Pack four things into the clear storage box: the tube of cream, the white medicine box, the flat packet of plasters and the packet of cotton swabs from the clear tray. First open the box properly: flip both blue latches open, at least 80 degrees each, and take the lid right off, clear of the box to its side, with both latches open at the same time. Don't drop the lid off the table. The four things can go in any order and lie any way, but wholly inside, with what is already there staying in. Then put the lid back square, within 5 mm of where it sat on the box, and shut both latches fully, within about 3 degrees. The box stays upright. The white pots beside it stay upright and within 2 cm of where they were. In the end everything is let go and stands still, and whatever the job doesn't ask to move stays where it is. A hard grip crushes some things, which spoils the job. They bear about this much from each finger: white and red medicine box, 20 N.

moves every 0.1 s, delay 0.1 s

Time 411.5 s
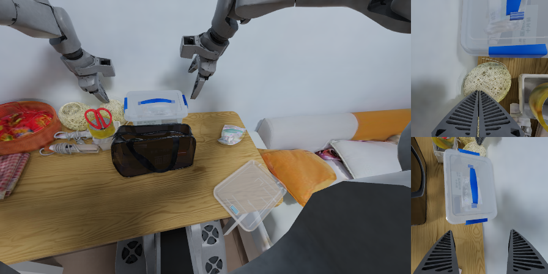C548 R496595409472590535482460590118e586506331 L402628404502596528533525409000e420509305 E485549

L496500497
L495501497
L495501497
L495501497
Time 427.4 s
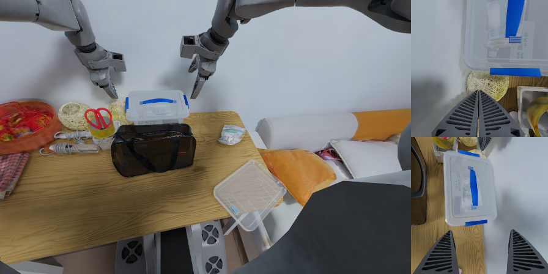C548 R496595409472590535482460590119e586506331 L413624408501597526531524408000e426510307 E485549

L505502501
L504502500
L505502501
L505503502
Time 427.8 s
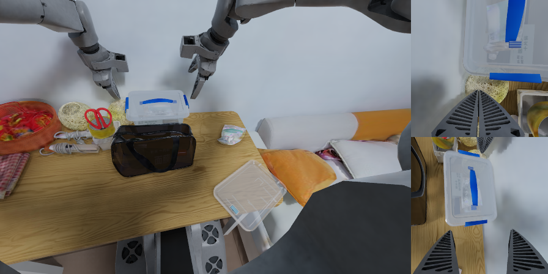C548 R496595409472590535482460590119e586506331 L415625409502597526531524408000e427511308 E485549

L503502501
Le497498499
hold
L496502498
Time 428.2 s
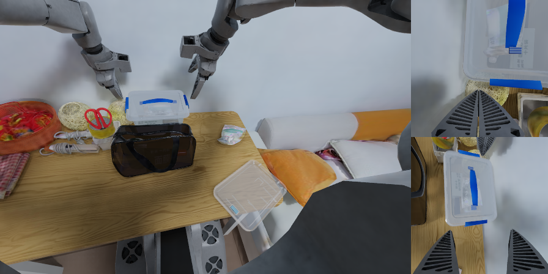C548 R496595409472590535482460590119e586506331 L417625410502597526531524408000e427511308 E485549

L496501498
L497500499
L498500500
hold
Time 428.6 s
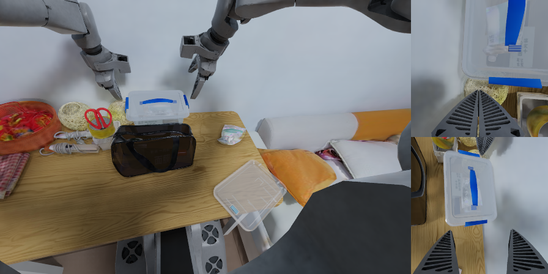C548 R496595409472590535482460590119e586506331 L416625409502597526532524408000e427512308 E485549

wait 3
L500502500
L500504500
L500506500
L501506500
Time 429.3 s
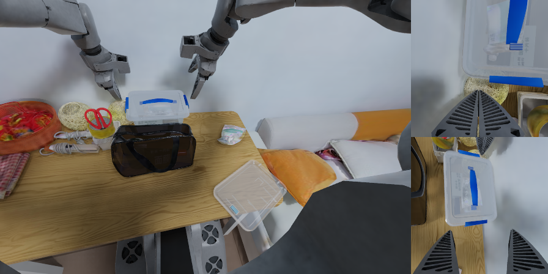C548 R496595409472590535482460590119e586506331 L416626409501597525533524408000e427512308 E485549

L502506501e497503500
L502506502
L498510497
L499508498
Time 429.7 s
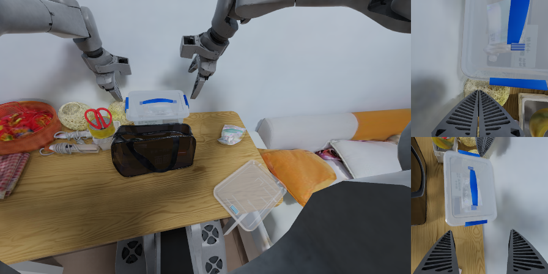C548 R496595409472590535482460590119e586506331 L416629409502597525532524408000e427514308 E485549

L500506500
L500506501
L502506502
L502506502
